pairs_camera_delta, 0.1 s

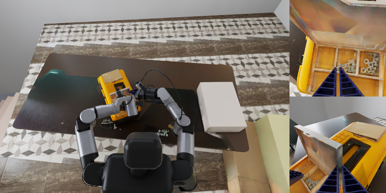R -113 -36 1308, -89 -13 44, 39 -73 56, 8. L -176 64 1301, -34 0 94, 85 -42 31, 7. Camera 1390, -1 -51 -86

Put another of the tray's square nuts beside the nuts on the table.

R: position x=+0 y=+0 z=+0 grip=-5 | L: position x=+4 y=+20 z=-19 rotation rx=+0.1 ry=+8.0 rz=+11.6 grip=-6
